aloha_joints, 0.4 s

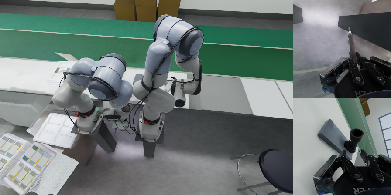R joints -26 8 -21 -169 135 117 -60, 354 -416 56, 89 -5 -45, 38 -45 81, 47. L joints -101 42 3 -163 -27 184 -81, 39 61 -149, 11 35 -93, -18 93 33, 16. Camera -440 -250 941, 57 7 -82, 12 -99 0
[-1.757, 0.727, 0.056, -2.847, -0.470, 3.210, -1.412, 0.18, -0.456, 0.135, -0.360, -2.954, 2.351, 2.048, -1.043, 0.54]

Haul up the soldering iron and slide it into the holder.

[-1.586, 0.347, 0.150, -2.946, -0.438, 2.811, -1.291, 0.00, -0.543, 0.170, -0.437, -2.892, 2.105, 1.953, -0.952, 0.53]
